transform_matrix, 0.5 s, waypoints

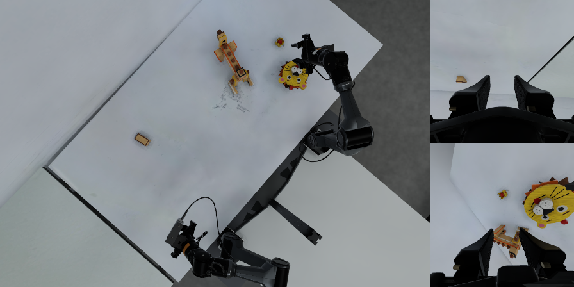R 319 -451 193, 57 -2 -82, -72 48 -51, 51. L 212 367 171, 56 11 -82, -18 98 0, 39. Camera 284 52 1340, 3 -3 -100, -75 -66 0
right matrix: -0.401 -0.715 0.573 0.319 -0.878 0.479 -0.016 -0.451 -0.263 -0.509 -0.820 0.193; gripper: 0.051
left matrix: -0.808 -0.182 0.561 0.212 -0.147 0.983 0.107 0.367 -0.571 0.004 -0.821 0.171; gripper: 0.039

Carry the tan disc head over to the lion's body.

right matrix: -0.768 -0.447 0.458 0.260 -0.403 0.894 0.197 -0.445 -0.497 -0.033 -0.867 0.125; gripper: 0.053
left matrix: -0.807 -0.183 0.561 0.212 -0.147 0.983 0.109 0.367 -0.572 0.005 -0.820 0.171
